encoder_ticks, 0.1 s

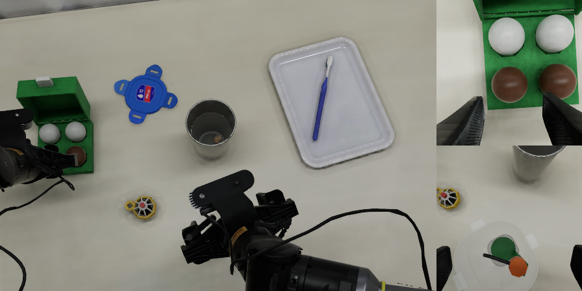R joints 67 88 -66 -29 58 65, 212 -15 198, 46 14 -88, 27 -96 -1, 98. L joints 3 101 -55 -9 28 13, 374 303 77, 34 -2 -94, -5 -100 0, 48. Camera 90 17 914, 31 -4 -95, -13 -99 0
2805,3054,1295,1717,2705,2784,98,2079,3196,1422,1943,2361,2192,48

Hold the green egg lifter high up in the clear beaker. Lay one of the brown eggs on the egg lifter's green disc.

2726,2995,1305,1871,2636,2417,93,2079,3196,1422,1943,2361,2192,47
